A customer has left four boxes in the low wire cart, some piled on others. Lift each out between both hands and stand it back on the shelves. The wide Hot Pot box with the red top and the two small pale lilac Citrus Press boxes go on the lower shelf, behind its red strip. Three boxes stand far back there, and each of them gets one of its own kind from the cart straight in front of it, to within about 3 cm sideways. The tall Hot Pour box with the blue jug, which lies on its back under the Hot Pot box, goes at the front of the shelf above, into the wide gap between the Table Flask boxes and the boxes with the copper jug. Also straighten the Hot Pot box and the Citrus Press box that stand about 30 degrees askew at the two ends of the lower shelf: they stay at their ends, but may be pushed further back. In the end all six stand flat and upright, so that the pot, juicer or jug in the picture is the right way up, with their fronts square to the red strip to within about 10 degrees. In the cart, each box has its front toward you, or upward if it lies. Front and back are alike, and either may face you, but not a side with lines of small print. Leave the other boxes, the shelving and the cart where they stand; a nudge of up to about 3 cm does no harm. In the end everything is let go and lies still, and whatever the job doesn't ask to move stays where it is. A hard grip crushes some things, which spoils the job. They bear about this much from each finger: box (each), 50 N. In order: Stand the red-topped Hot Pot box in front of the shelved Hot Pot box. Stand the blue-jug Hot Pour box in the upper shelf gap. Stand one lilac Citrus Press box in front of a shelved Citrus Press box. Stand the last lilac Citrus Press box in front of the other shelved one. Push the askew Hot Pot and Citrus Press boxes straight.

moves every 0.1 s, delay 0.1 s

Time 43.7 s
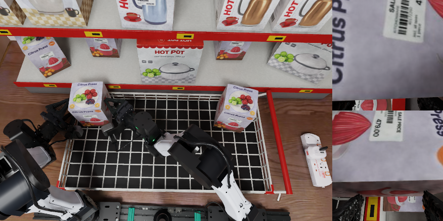C565 R450681338421503561499400503063 L420680335547515587501598482062

R478459469505487505500 L532473492503515497500
R483455466505487504500 L534466491504515497500
R487447462505487504500 L537456489505515499500
R490445460505487504500 L540453487505516499500
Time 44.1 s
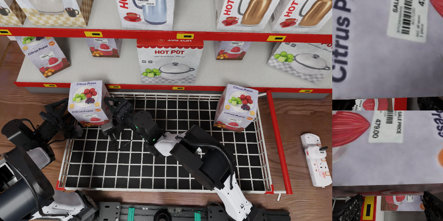C565 R451677337421503561499400503063 L421676334546516587503598480062

R486455463505487504500 L536462490506516499500
R482464467505487504500 L532471494507516500500
R480473468505487503500 L530482495505516498500
R480475468504487503500 L529483495505516498500
